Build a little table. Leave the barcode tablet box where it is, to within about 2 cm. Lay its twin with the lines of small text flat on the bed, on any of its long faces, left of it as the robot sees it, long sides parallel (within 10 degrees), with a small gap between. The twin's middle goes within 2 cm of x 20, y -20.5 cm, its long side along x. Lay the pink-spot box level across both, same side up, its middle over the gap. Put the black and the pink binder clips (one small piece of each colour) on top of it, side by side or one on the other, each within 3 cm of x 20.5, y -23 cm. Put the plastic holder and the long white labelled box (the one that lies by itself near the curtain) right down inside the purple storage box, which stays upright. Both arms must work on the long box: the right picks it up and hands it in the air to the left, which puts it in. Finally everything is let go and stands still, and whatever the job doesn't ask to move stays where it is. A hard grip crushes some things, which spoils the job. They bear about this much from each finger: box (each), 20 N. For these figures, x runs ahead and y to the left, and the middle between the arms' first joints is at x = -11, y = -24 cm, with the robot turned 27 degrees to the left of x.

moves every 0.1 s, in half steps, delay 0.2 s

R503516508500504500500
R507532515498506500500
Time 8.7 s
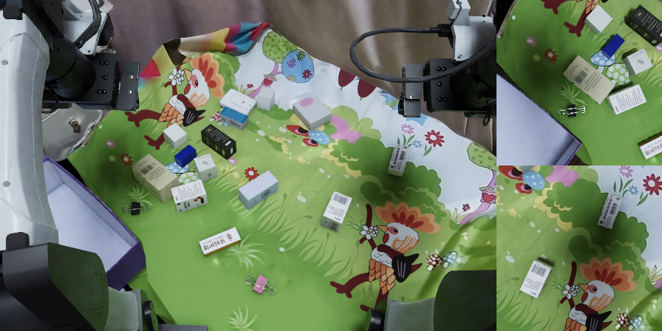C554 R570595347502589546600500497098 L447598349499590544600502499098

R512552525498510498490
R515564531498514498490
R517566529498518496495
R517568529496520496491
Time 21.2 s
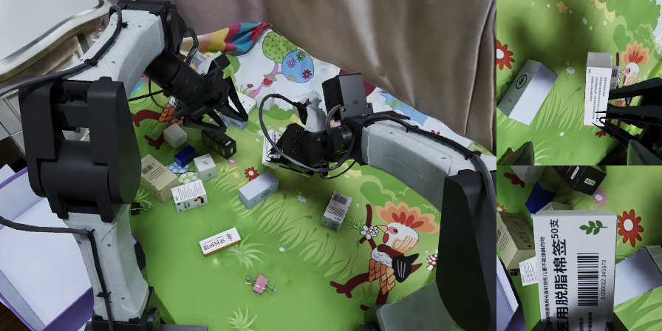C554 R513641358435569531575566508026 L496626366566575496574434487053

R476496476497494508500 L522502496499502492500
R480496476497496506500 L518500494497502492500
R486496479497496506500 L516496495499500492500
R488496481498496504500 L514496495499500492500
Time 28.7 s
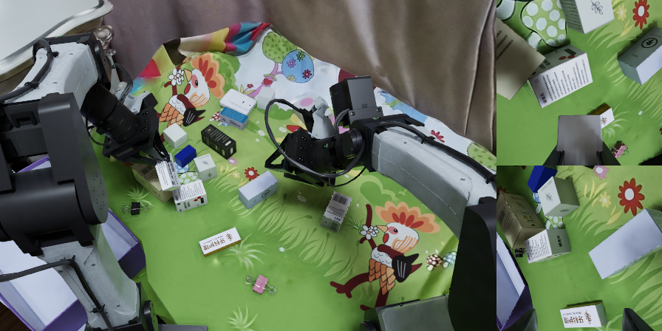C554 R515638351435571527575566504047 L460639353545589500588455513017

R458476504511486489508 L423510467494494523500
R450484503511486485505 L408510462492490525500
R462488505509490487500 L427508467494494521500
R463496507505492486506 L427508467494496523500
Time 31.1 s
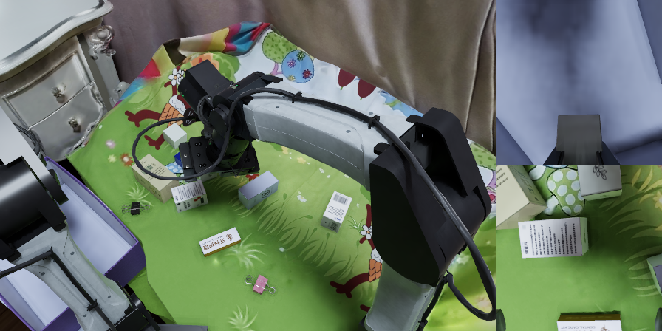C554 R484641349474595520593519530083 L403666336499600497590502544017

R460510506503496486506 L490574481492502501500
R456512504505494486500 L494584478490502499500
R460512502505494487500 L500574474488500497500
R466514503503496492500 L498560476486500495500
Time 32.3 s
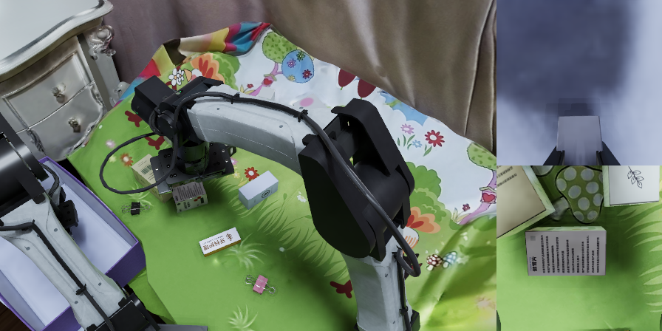C554 R475648350490597520593503536088 L404690333505599490590499544017

R480514500 L489530485490500497500
R482514496 L490524483490500499500
R484514496 L492520481490500499500
R484512496 L490516483492500501500
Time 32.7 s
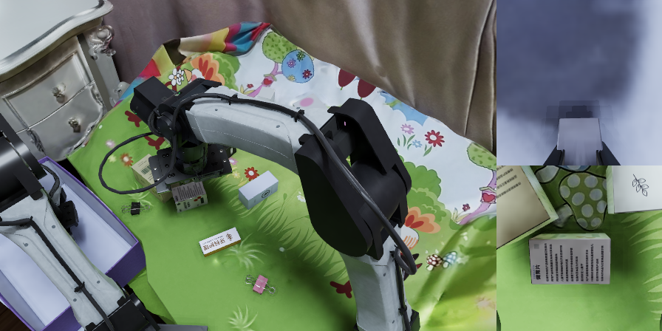C554 R474648350489597521593503536088 L403692334507599489590499544017

R484514496 L490514483492500501500
R484514496 L490514483492500501500
R487508495 L490514483492500501500
R492502499 L490514483492500501500
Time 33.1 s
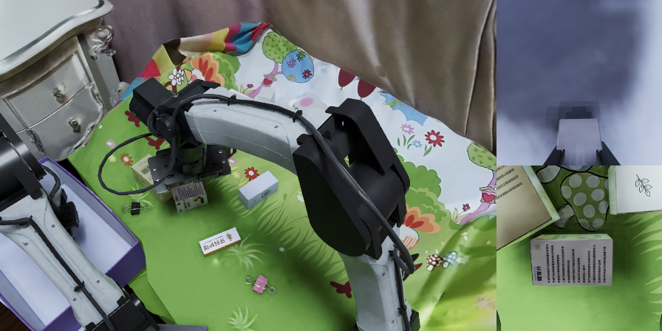C554 R473650350489597521593503536088 L403693334507599489590499544017

R494496501 L491506491
R494496501 L494500497
R496496500 L494500499
R496496500 L494500499
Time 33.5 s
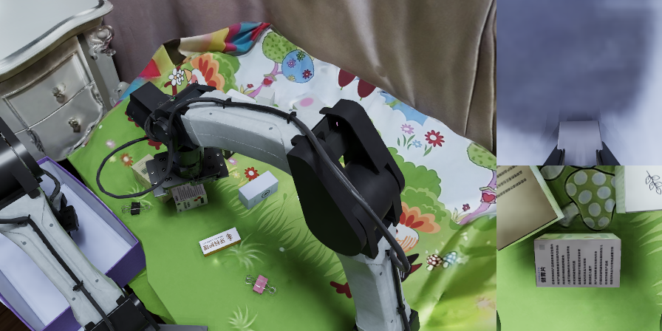C554 R473650350489597521593503536088 L403694332508599486590499544017

R496498502 L496498500
hold
hold
hold
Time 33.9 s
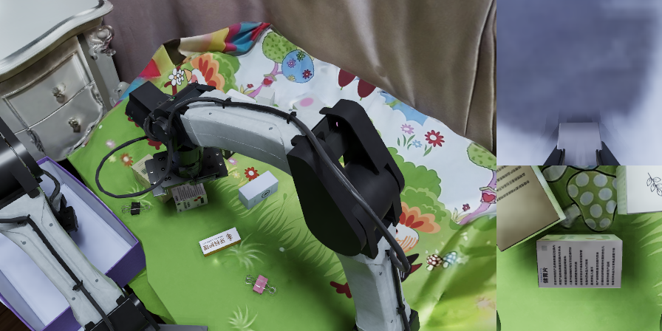C554 R472650350488597521593503536088 L402694332507599485590500543017

L500498504
L500498504
L500498504
L500498504
L500498504
L500498504
hold
R500504500 L500498502502500500525
R500508500 L500498502502500500525
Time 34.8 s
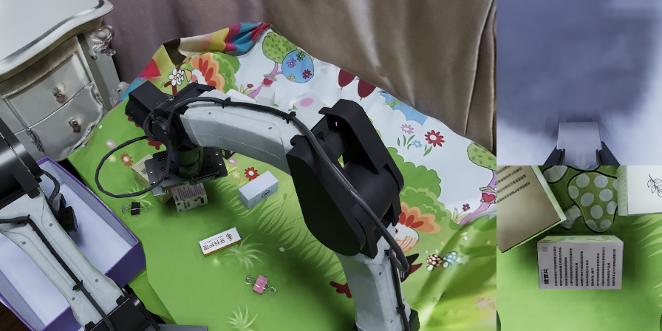C554 R472650350488597521593503536088 L402694332506599485590501543017

R500516500 L502498502500500500513
R502526500
R504538498 L500492502502500502500
R508548495497498494500 L500484502
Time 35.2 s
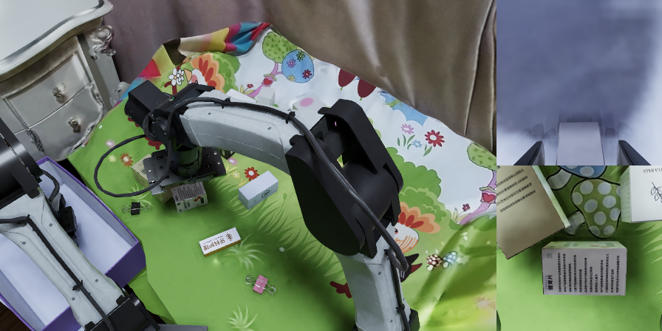C554 R471650351486596523593505536088 L402694331506599485590501543041

R513560491493498493500 L500468500507500505500
R517568488491498489500 L498454502509500509500
R519564488491498487500 L500426502511500511500
R519560490491498487500 L504412498509500507500
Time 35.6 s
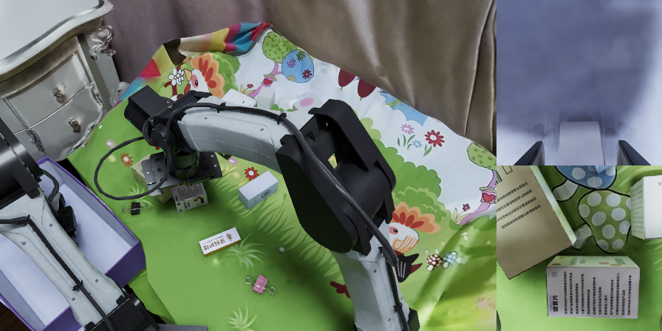C554 R469655353485596523593505536088 L401693332505599486590501543041

R519544490491498489500 L508430495505500506500
R517536490493498491500 L506432495
R515530493493498493500 L506424495
R516528495493498493500 L500410502
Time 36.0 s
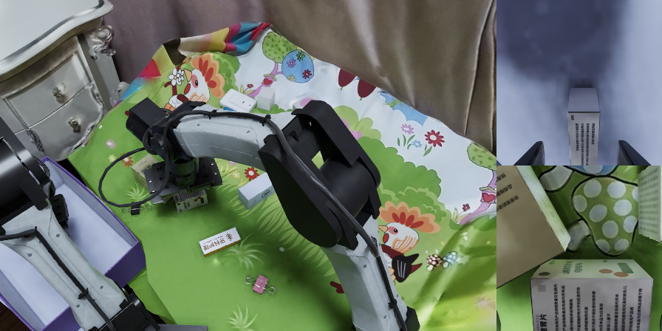C554 R469661352489597520593503536088 L401682332501599490590503544041

R514524495495498494500 L487424515509500509500
R512520495495498494495 L489432513509500507500
R512516497495498494495 L497442506
R512518497495498494495 L496442504504500504500
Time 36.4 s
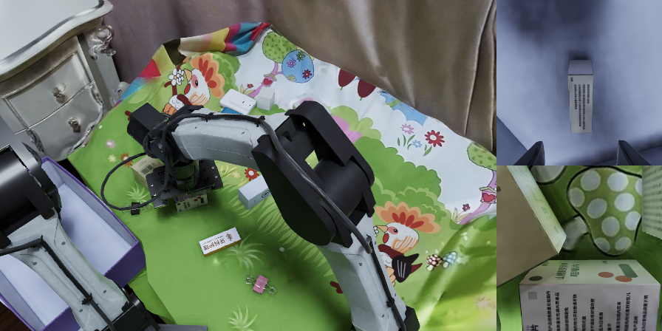C554 R470664352491598519593502536087 L402670331502599489590503544041

R510516497 L493444509507500507500
R510510499 L495448507507500507500
R510508499 L497456506505500506500
R510510499 L497462506505500506500
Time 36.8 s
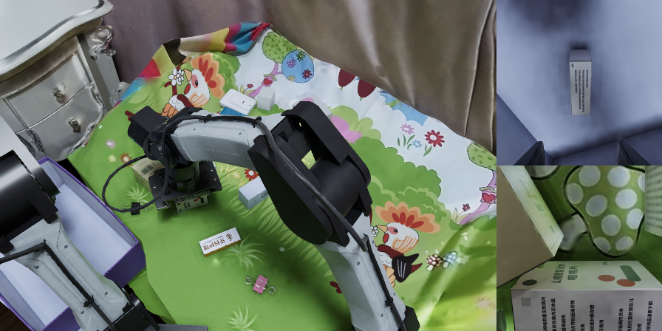C554 R470666352492598518593501536082 L402665331502599489590503544041

R508510499 L497464506505500506500
R510512499 L498464504504500504500
R510512499 L499462506507500505500
R510512499 L497464506507500505500
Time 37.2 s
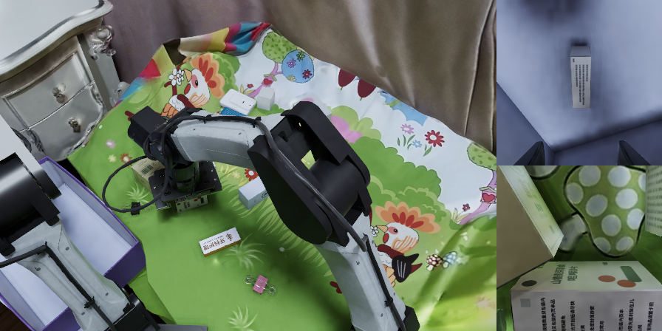C554 R470666352492598518593501536082 L402661331503599488590503544041

R510512499 L496470504505500506500
R512512497496500496500 L496476504505500506500
R512510497 L498480504504500504500
R510508497 L500480504
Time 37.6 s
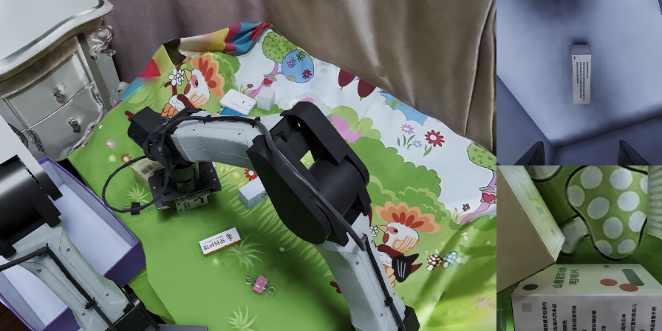C554 R470667352492598518593501536082 L401659332502599489590503544041

R508506497 L498480504504500504500
R508506495 L498482504504500504500
R508504495 L498484504
R506504497 L500490502
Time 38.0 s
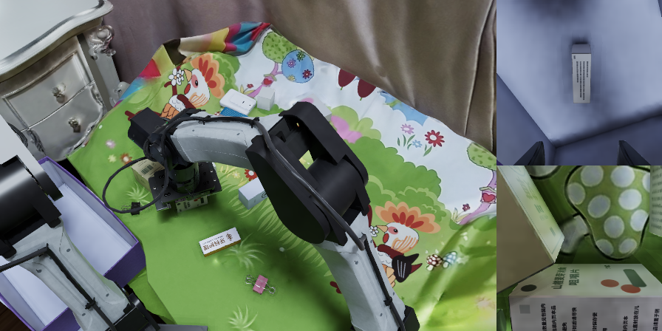C554 R470667352492598517593501537082 L401658332502599489590503544041

R506504497 L502496500
R504502500 L502500500
R504502500
R504502500
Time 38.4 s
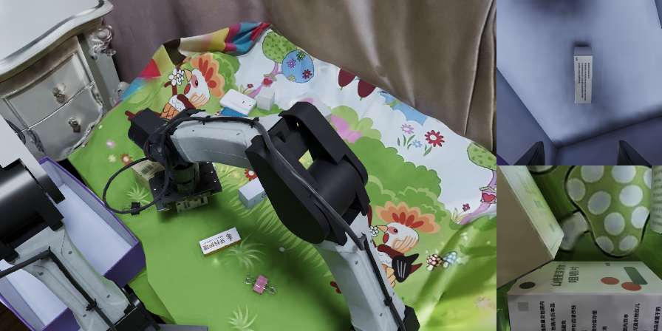C554 R470667351493598517593501537082 L401657332500600491590504544041

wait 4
R502502500500500498495
R502502500500500498495
R502502500500500500495
R500500500502500500495
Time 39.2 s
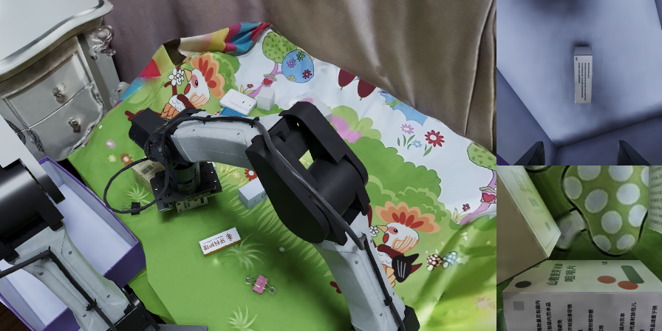C554 R471668351493598516593500537079 L401657332500600491590504544041

R500500500502500500495
R498500502502500500495
R498500502502500500495
R498500502502500500495
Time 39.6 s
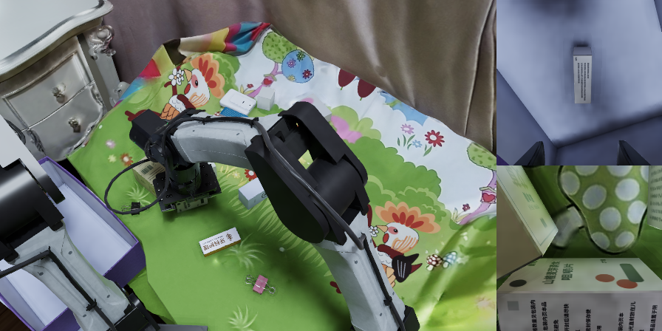C554 R471668351494599516593500537072 L401657332500600491590504544041

R498500502502500500495
R498500502502500500495
R500500502500500500495
R500500500500500500495
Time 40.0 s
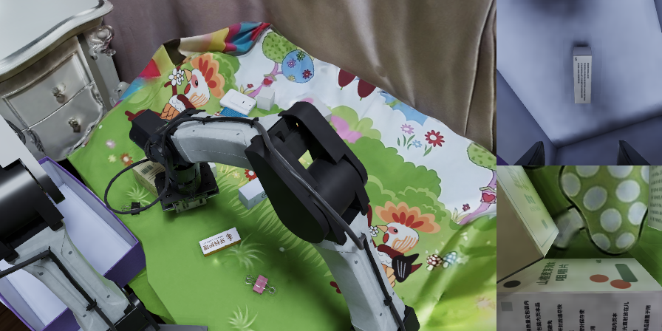C554 R471668351494599516593500537065 L401657332500600491590504544041

R500502500500500500495
hold
hold
hold
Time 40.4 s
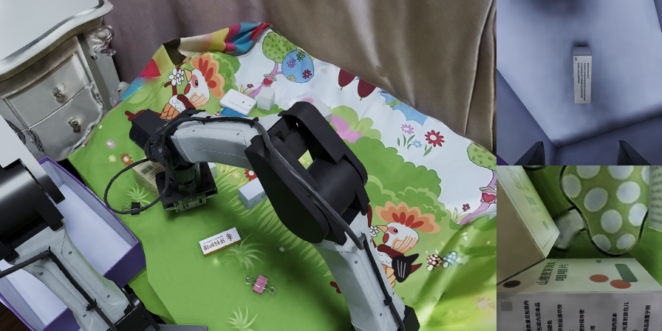C554 R471668351493598516593500537060 L401657332500600491590504544041

R500496500502500500495 L513496511502504500500
R500488500502500502508 L526494524504508502500
R500478500504500504500 L544488540506512501506
R502468502505500506500 L561486553508514499506
R502460502507500505500 L563490552508512497500
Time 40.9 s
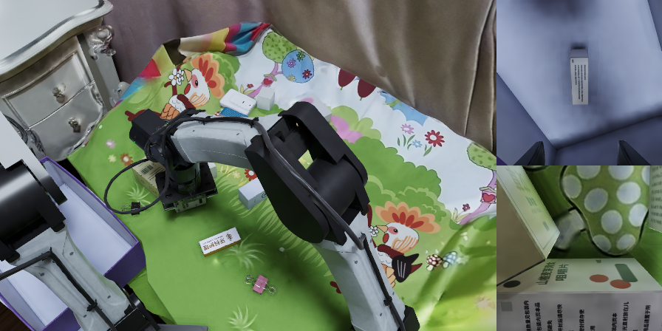C554 R471668351493598516593500537060 L403655334499600492591504541043

R500442500509500509500 L565490554508512497505
R498426502511500511500 L565490554508512499505
R496412504513500515500 L566486560510512499500
R494422505511500513500 L546488544508508499500
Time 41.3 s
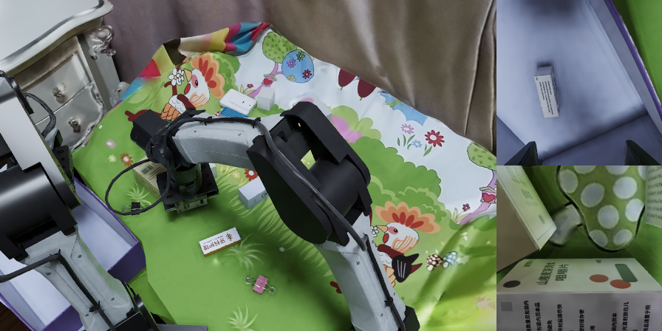C554 R471666351492598517593501537060 L414653344499600497595502531051

R506422501509500509500 L544486546508508499505
R516420501507498505500 L547482556510510501505
R518406502507498505500 L559476569514514503500
R509412509509498509500 L543482556512508501500
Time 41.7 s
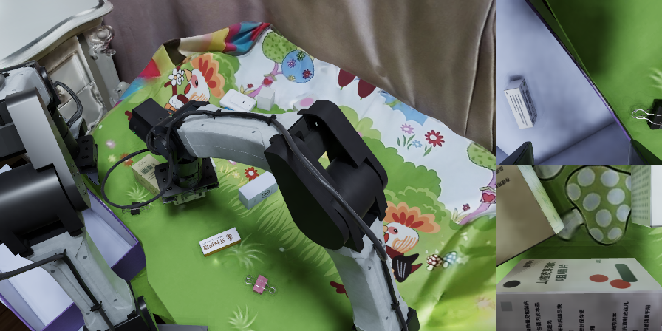C554 R472660351490598519593502537060 L422652350499600499597501526055

R520418516511490511500 L541484556512508501505
R538426515513482509500 L544482564514510503505
R557430509511474505500 L557482575514516503500
R544446502509478505500 L544490558510512501500
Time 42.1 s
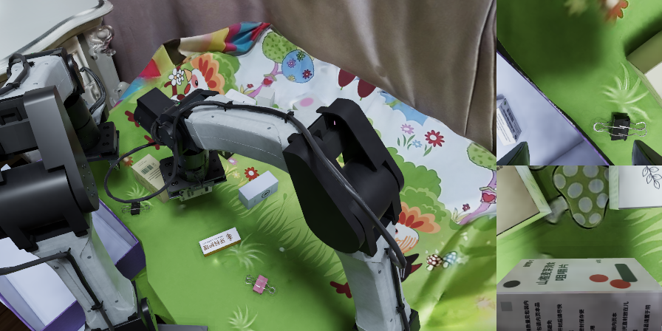C554 R476653350491598519592501539060 L430649357499600504598500519059

R548460500506474503500 L544498558508510499506
R558470495504472504500 L548504562508512499506
R570468496504468504500 L561502573510516499500
R548464498505474506500 L545506556508512499500
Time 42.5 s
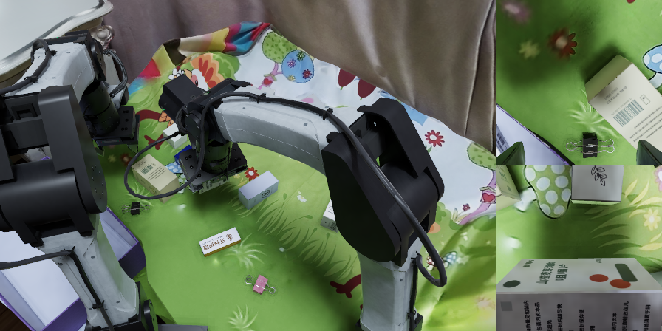C554 R486649352490597521588499548061 L438645366499599512599500510065

R544466496507472505500 L545506556508512499506
R552472493507470505500 L550506562508516501506
R568474494506468503500 L563504574510520501500
R548470496507472505500 L548508558508516501500
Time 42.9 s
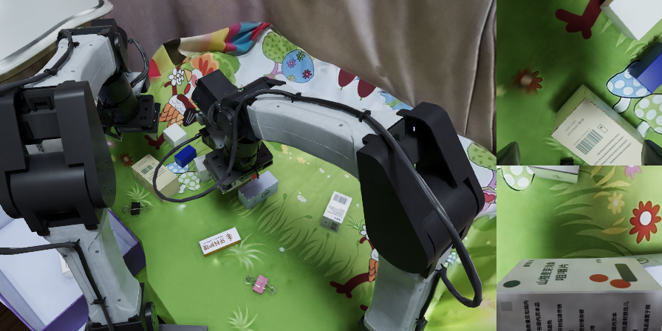C554 R497648352490597521582496558061 L446644374500598517600500502070

R544472496507470505500 L547510556508516501507
R552478493505468506500 L550510562508518501507
R568480494504466504500 L565510574512524501500
R544476496507472505500 L550512558508520501500
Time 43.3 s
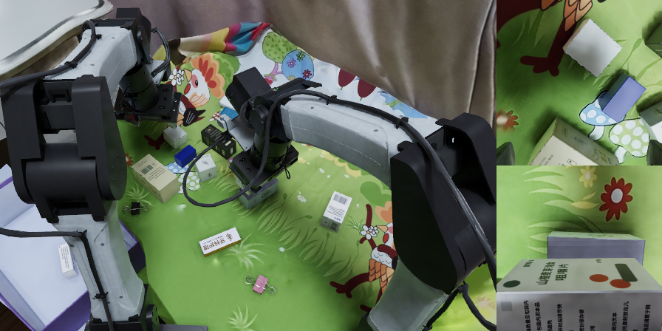C554 R510648352489597520574494567061 L456642383501597524600501492078

R544478494507468505500 L551516554508522503507
R551482491507468505500 L554516561510524503507
R568484494506466503500 L567516572514528503500
R542480494507470505500 L549518552508522503500
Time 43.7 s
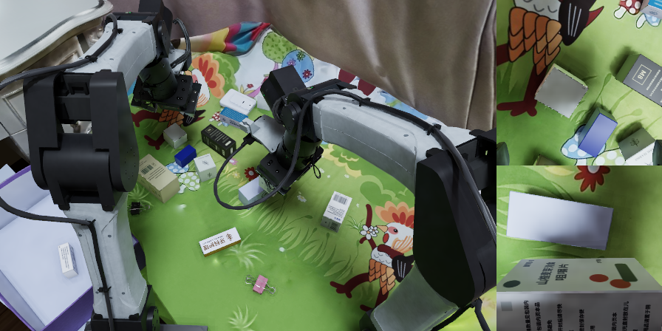C554 R519648352488597520566493574061 L463642391504595530598502483083

R533488493507468505500 L549520552506520503505
R535500491507466505500 L554518561508520503505
R547506492506466503500 L567520570510522503500
R530498495507472505500 L555524553506518503500
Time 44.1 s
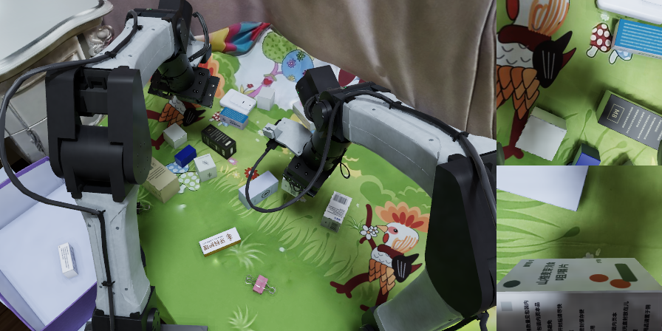C554 R531649351488597518556492582061 L472642400507593536596504472089

R512512497507478507500 L553524553506518503506
R500528500505486508500 L556524561508520503506
R501542494501490508500 L564524566510522503500
R499534494499494508500 L555528551506518503500
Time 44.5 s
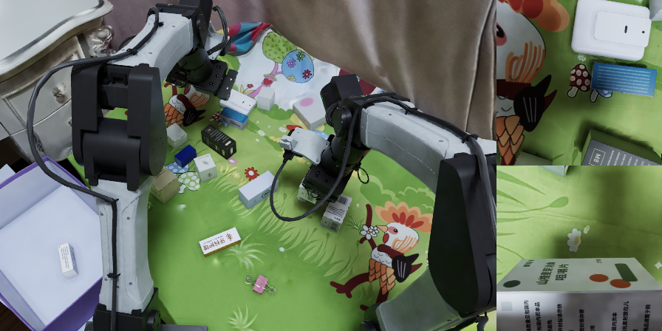C554 R537653351487597519548490587061 L480642407509591540593506464093

R497532492493496507500 L546536544504516502500
R491526495488496505500 L536540543504514502500
R490526497488498505500 L532544541504512502500
R488520501491498507500 L531544533502512502500
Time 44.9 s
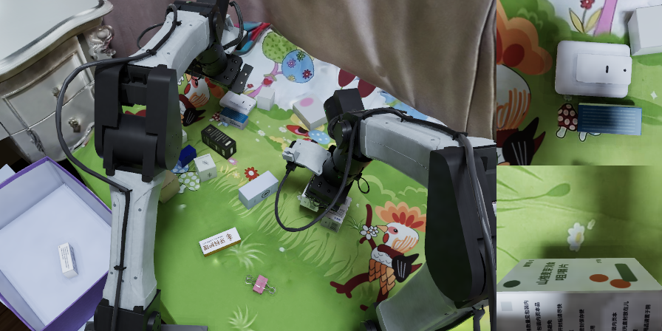C554 R538660351487598517546491588061 L487643415512590543590508458094

R488510505495498507500 L531540527502510502500
R489502507497498506500 L528536525502510502500
R487496509501498508500 L522532522502508502500
R487496513501500508500 L518536520500506502500
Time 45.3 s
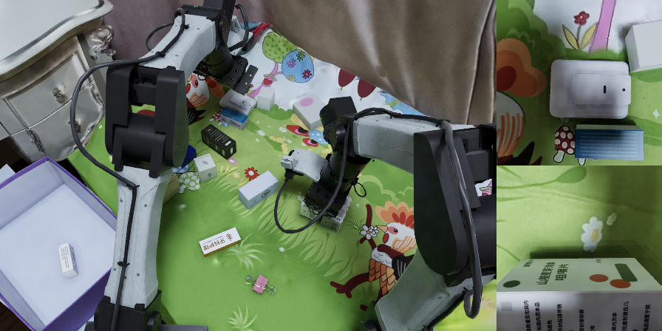C554 R539666349488599509546498589061 L490646419513589544588510454094

R487498513499500506500 L516540519
R487502511497500506500 L516542519
R487496515499500506500 L516542517
R487494515501500506500 L515536515
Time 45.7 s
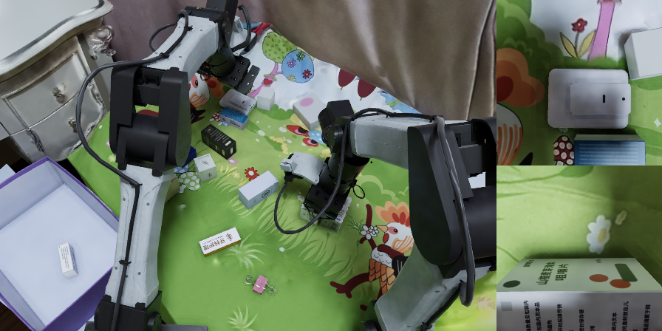C554 R539668348489599506546500589060 L491648420514588545588510454094

R487492513503500508500 L513532513
R487492513503500508500 L513528511
R487492513503500508500 L513528511
R487492513503500508500 L513528509
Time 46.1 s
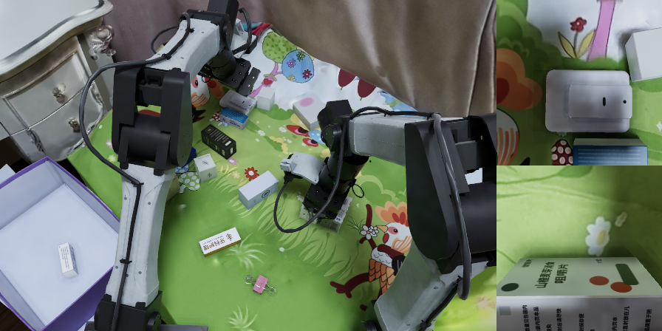C554 R539668349489599505546500589060 L491649421514589545588510453094

R487492511503500508500 L513528509
R487492511503498508500 L511526507
R487492511503500508500 L505514506
R489492511503500506500 L500502504
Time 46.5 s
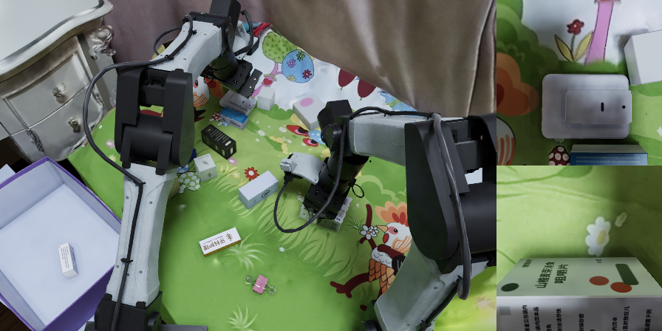C554 R538668349489599505546500589060 L493653421514589544587510452094

R493492507 L498494504
R494492505 L498496502
R498494504
R500494504
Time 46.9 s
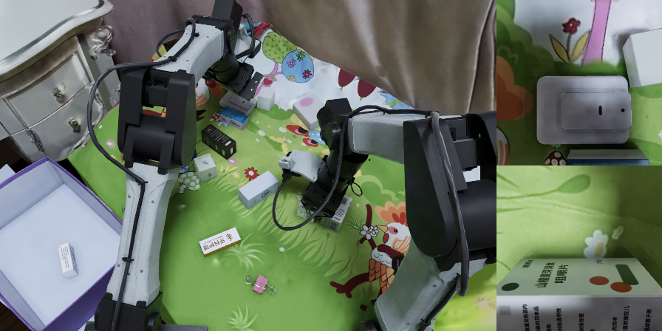C554 R537668350486599506545501589060 L493653422514589544587510452094

R502496502
R502496500
hold
hold
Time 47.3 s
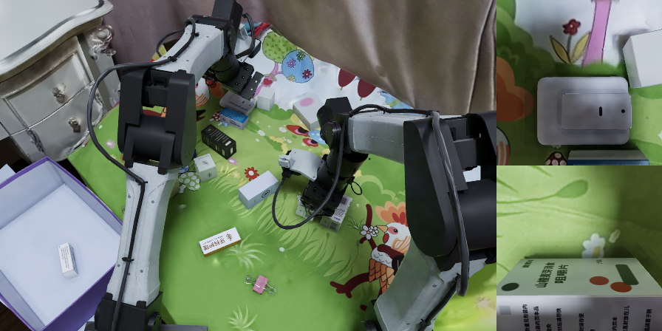C554 R537668350485599506545501589060 L493653422514589544587510452094

hold
hold
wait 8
R502500500500500500532 L502506500
R500500500500500500532 L502512502
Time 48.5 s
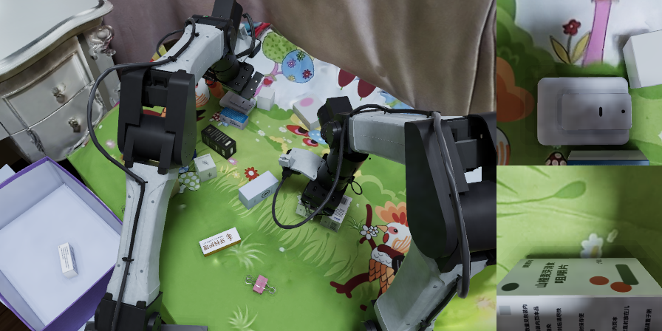C554 R537667350486599507546501589060 L493653422514589544587510452094

R500500500500498500516 L502528504
L502544504
R500492500502500500500 L502568504490500503500
R500486500506500501500 L504590502486500503500
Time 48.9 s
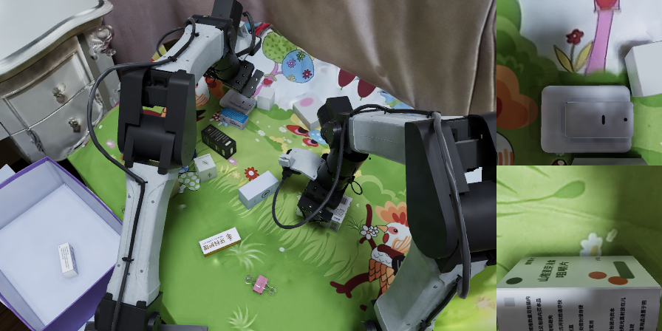C554 R537667350486599507546500589092 L493652424515587547587511452094

R502472502510500503500 L505594506484500503500
R504464498514500503500 L505574510490500503500
R505462491510498503500 L505542512
R507466485 L505526508
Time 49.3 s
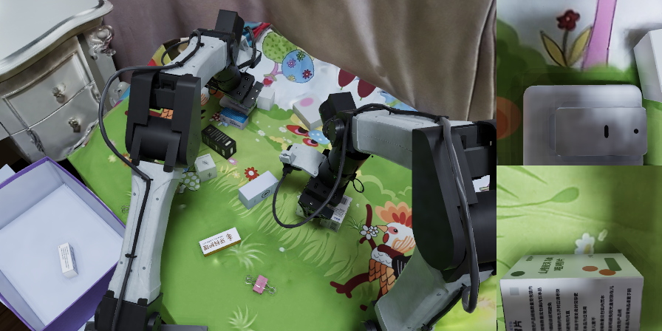C554 R537662352485598514546495589092 L494665425513590541587509451094

R507478485498498502500 L505518510500500500500
R503480494 L505518508
R500476502504498502500 L503522506
R498476504 L502524504
